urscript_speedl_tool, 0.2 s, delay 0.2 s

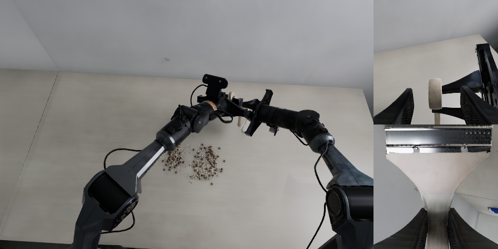R 201 715 435, -66 53 54, -48 26 -84, 21. L 159 655 431, 64 49 59, 77 -36 -53, 48. Camera 910, 2 89 46, 100 -2 0

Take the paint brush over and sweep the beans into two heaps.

speedl(in_tool([-0.002, -0.005, -0.001, 0.00, 0.00, 0.00]), a=5) # right
rq_move(255) # right
speedl(in_tool([0.002, -0.004, -0.001, 0.00, 0.00, 0.00]), a=5) # left
rq_move(132) # left
